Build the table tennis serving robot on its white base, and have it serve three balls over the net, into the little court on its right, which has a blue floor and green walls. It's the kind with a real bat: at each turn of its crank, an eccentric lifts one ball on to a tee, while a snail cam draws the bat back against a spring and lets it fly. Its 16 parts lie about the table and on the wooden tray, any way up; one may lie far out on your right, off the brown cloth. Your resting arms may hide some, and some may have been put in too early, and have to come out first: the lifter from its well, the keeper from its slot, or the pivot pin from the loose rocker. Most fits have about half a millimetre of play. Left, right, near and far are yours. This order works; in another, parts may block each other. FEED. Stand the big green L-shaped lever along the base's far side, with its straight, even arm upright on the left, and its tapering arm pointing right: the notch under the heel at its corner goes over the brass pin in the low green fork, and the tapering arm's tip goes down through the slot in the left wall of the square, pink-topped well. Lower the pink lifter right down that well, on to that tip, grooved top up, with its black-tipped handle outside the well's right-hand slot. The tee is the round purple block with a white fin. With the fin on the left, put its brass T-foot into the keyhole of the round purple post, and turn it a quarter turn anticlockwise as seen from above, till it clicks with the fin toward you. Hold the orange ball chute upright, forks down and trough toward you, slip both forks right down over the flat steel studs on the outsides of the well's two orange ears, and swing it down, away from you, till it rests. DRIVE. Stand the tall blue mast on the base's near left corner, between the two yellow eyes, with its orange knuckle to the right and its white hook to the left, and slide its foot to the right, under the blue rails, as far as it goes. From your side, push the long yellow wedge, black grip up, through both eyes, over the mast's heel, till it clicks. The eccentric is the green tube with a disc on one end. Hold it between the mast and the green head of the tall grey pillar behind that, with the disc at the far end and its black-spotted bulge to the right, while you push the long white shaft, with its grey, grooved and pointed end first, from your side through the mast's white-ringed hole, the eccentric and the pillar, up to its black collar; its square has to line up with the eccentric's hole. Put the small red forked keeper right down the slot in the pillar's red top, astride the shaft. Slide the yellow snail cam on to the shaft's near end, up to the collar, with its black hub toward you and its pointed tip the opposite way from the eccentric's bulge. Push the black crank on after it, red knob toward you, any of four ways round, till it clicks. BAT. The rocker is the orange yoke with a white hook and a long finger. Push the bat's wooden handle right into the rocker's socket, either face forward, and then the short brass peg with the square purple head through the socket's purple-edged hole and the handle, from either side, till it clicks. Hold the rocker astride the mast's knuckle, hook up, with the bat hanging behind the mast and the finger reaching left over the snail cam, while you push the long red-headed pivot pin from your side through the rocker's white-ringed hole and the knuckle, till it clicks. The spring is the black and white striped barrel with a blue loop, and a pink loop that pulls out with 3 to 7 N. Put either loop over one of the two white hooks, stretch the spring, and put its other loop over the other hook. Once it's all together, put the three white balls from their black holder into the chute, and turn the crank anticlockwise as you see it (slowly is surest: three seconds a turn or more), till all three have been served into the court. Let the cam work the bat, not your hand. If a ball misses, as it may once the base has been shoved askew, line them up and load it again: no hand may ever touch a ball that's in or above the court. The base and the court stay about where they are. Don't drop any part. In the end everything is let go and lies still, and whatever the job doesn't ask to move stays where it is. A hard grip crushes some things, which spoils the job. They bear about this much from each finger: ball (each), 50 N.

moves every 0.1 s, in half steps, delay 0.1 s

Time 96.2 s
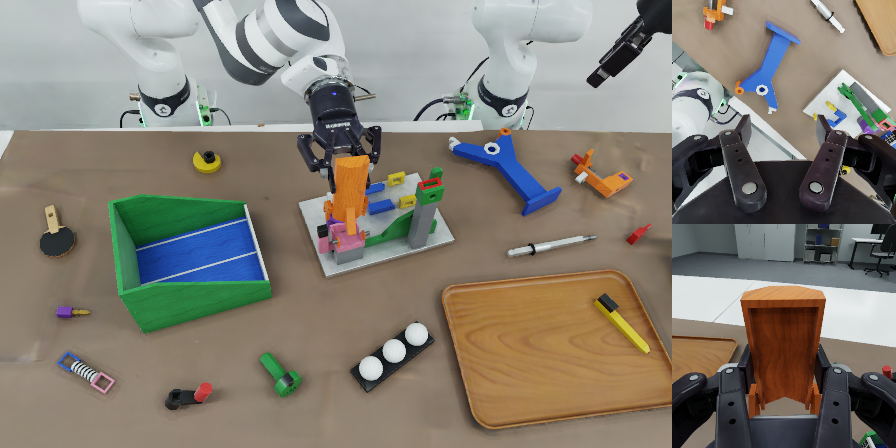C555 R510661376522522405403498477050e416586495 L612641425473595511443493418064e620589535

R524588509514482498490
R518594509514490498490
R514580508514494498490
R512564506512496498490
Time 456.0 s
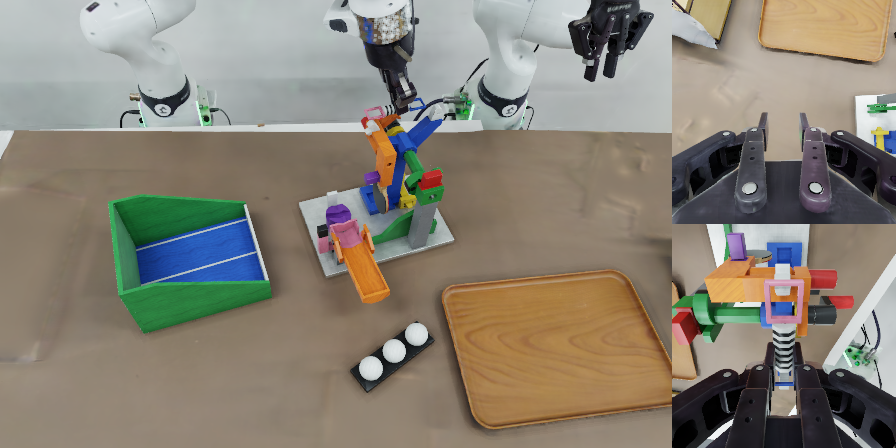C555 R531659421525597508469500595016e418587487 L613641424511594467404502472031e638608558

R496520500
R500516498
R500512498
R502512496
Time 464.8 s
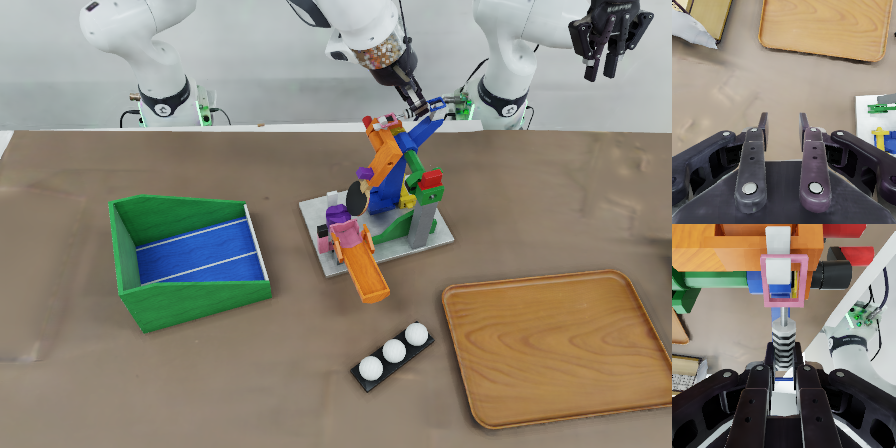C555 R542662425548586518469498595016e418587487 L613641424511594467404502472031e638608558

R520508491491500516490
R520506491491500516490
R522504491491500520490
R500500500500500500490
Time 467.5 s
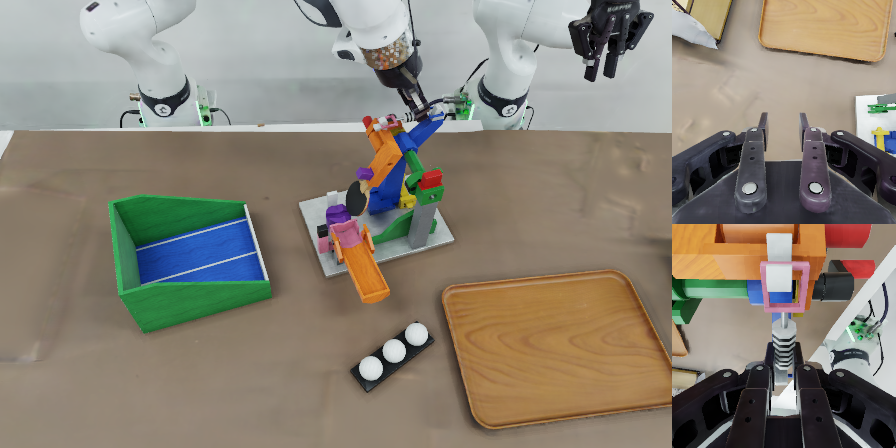C555 R542666425541590515468498595016e420588486 L613641424511594467404502472031e638608558

R500494500500500498513
R500494500500500498513
R500492500500500498506
R500490496
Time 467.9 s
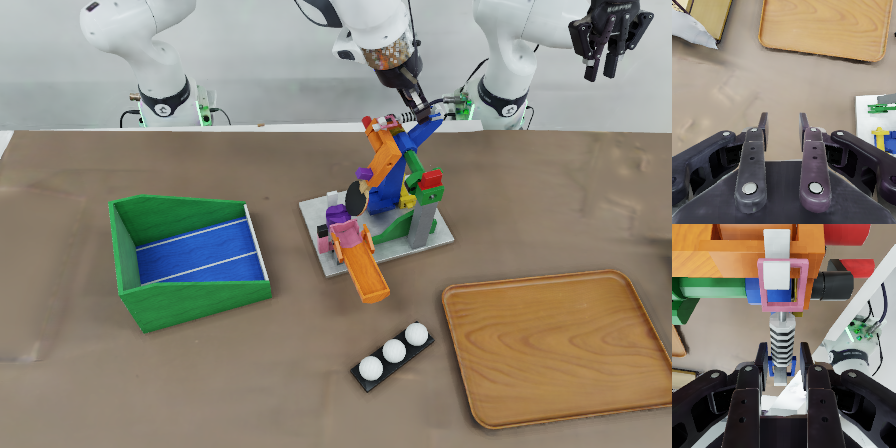C555 R542666426541590516468498595029e420588486 L613641424511594467404502472031e638608558

R500490494
R500490494
R500490494
R500490494
R498492494
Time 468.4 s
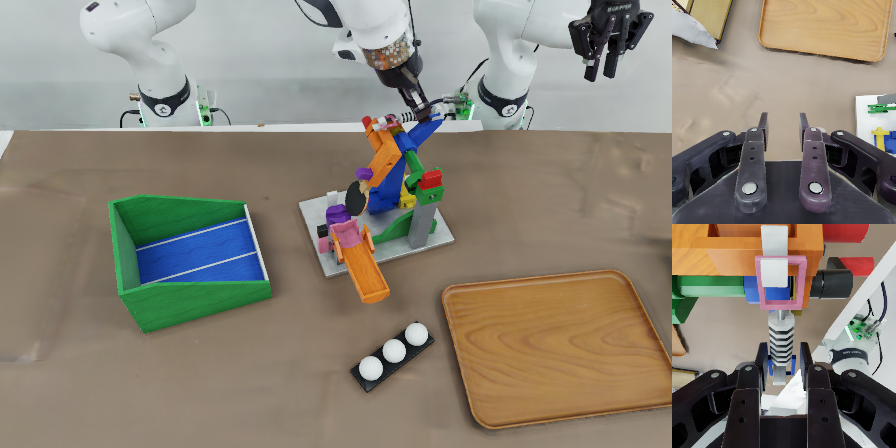C555 R542666426541590516468498595029e420588486 L613641424511594467404502472031e638608558

R498492494
R498496496
hold
hold
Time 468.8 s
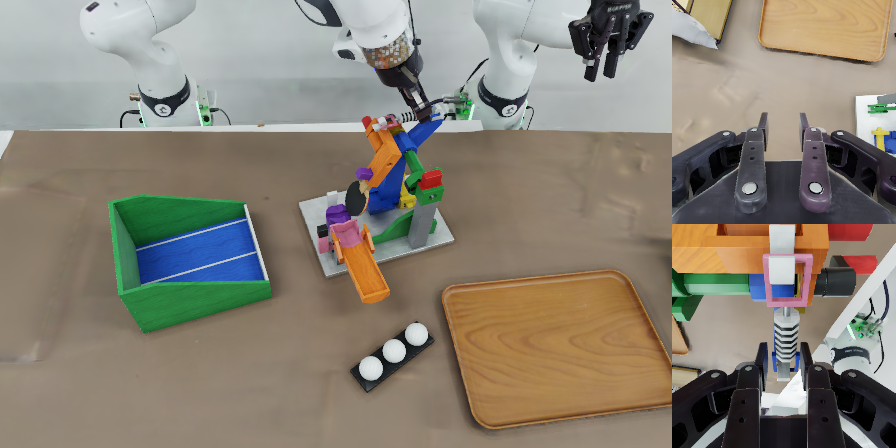C555 R542665425542590515468498595029e420588486 L613641424511594467404502472031e638608558

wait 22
R488480500 L488508486500492502500
R480460495 L477518471502484504500
R464428489 L458532447502474508509
R452402484 L438542428502468508509
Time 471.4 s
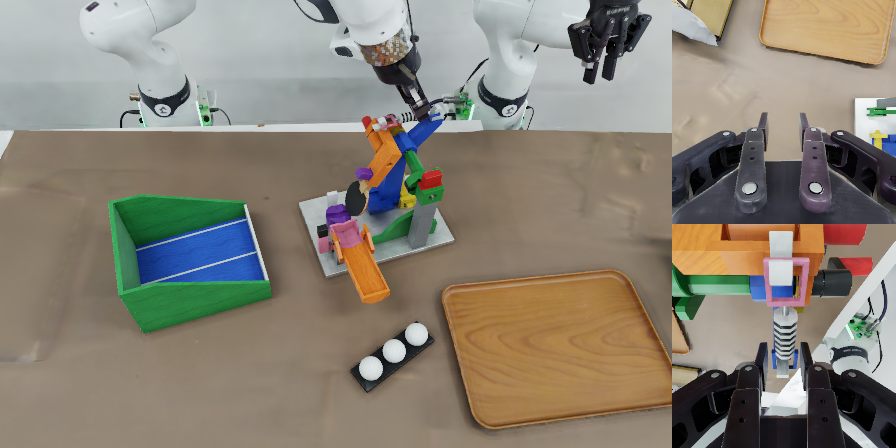C555 R540661425542590516468498595029e418587487 L612643422512594468406500466032e636605555

R421390477498500504500 L417556407504460512513
R393390474496500508500 L401566393506454514505
R359412475494500512500 L396574381507450516509
R335436475491500516500 L394578372507448516505
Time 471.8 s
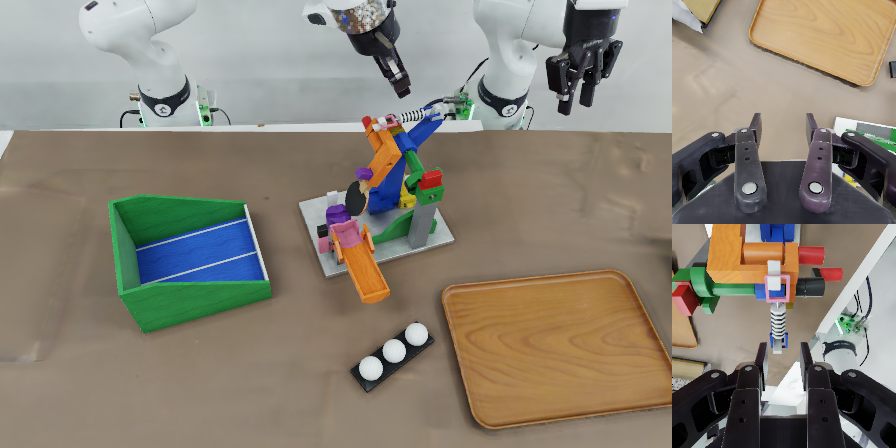C555 R528647423541590516468497595029e411585492 L601650411513595470414496449045e630596544

R317464476489500520500 L396580367507448516509
R307486480487502522500 L398580365507448516505
R302502482487502522500 L398580365507446516508
R302508486487502522500 L398580365507446518505
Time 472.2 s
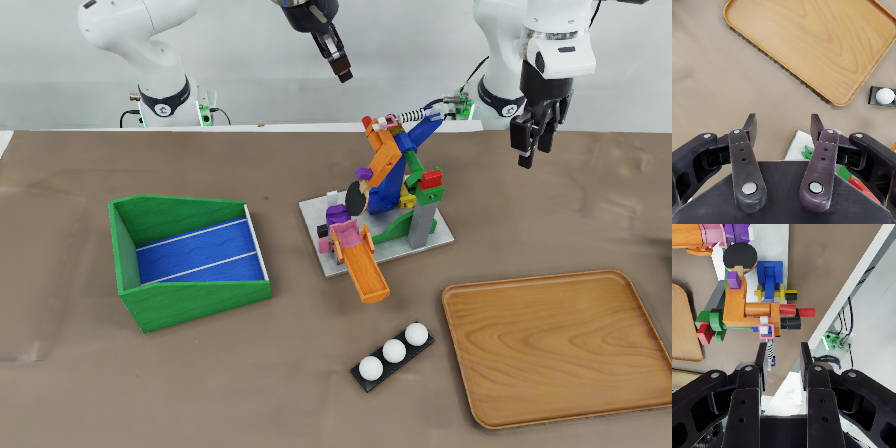C555 R499638419534593514468497595029e400584503 L582664391514596477433492426054e616586518

R300514487489502520500 L398580365507446518508
R300514487489502520500 L398580363507446518500
R300516487489502520500 L398582363507446520500
R300516487489502520500 L398584363509444520500
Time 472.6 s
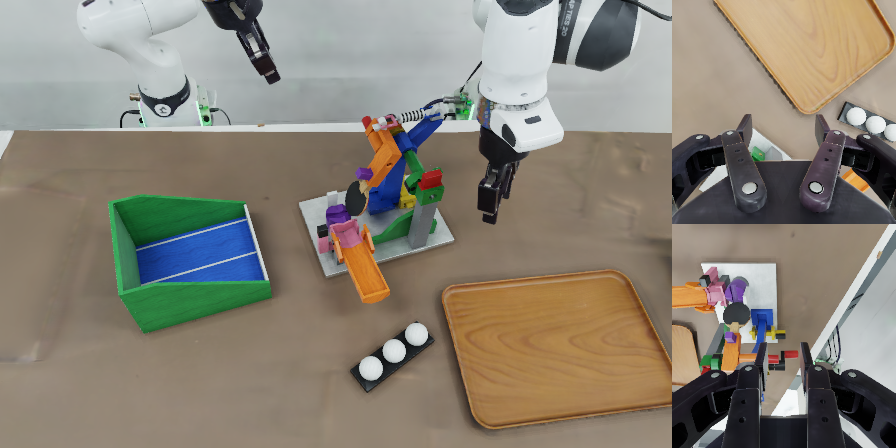C555 R470639418527595512468498595029e392585513 L566676373513598484456491411062e604587493

R302516488489502520500 L398588363511444522500
R302514488489502520500 L400590365513442522500
R308512486489502518500 L410590375515442521500
R312508486489502518500 L418586385515442521500
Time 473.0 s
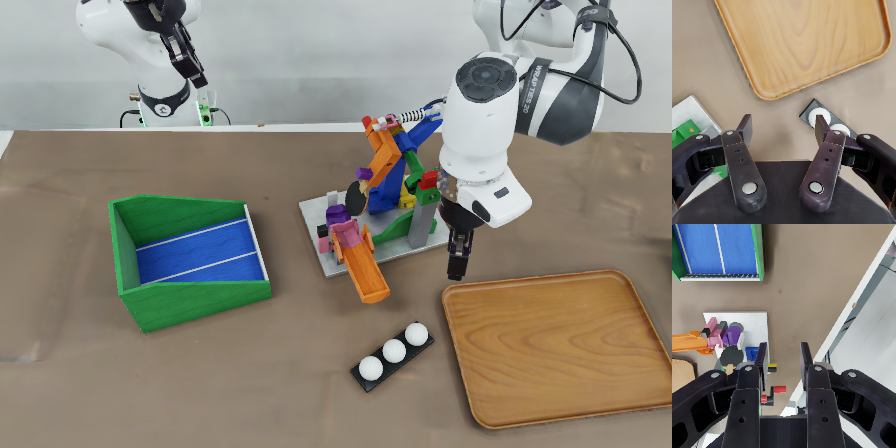C555 R441641417521597509468498595029e387587522 L551689356509599491484493402062e594596470

R330506486491502518500 L433580406515444519500
R344502487491502516500 L448574424515446519500
R370498488493502516500 L470566449512462514500
R386496488494502514500 L485560467508478512500
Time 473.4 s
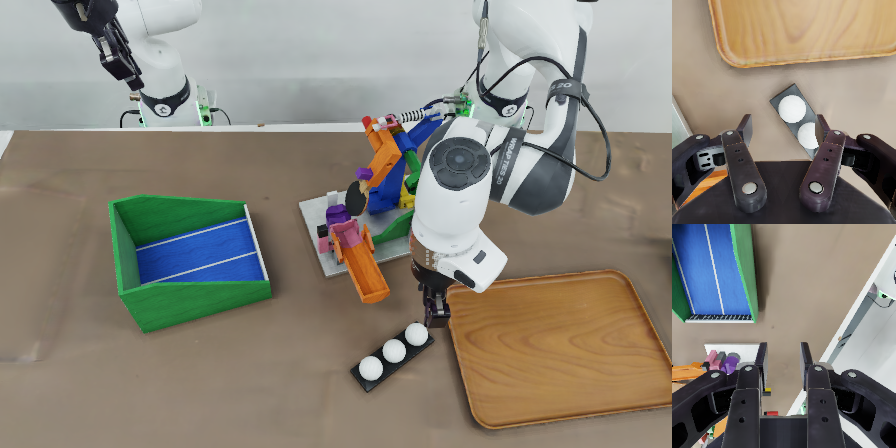C555 R419642416518598507468500595029e385589528 L542703345505600499510498400062e587609454

R422496489496502514500 L497538482504488510500
R450496490496502512500 L502516490504492510500
R468496491498502512500 L504500490502494510500
R474496491498502512500 L504494490500496510500
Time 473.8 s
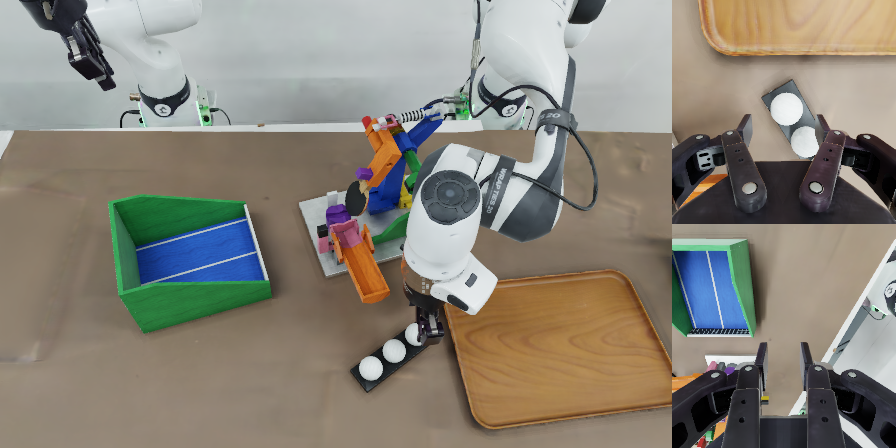C555 R412642416518598506468500595029e385590529 L541708343505600501513500401062e585613450

R474496491498502512500 L504494492500496510500
R474496489496502512500 L504498494502496510500
R482494491498502510500 L506498494502496508500
R490494492498502506500 L504498496
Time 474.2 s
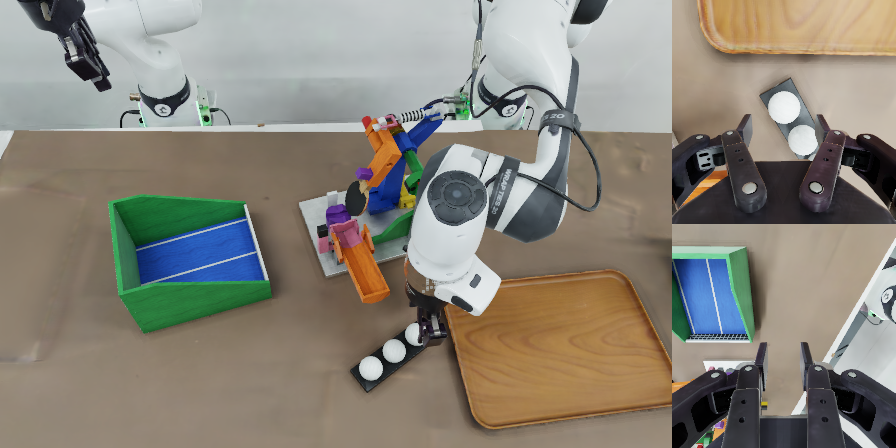C555 R410642415514599506468499595029e385590529 L541707343502600501515501401062e586613450

R496494494
R500494494
R502496496 L496500502
R504498498
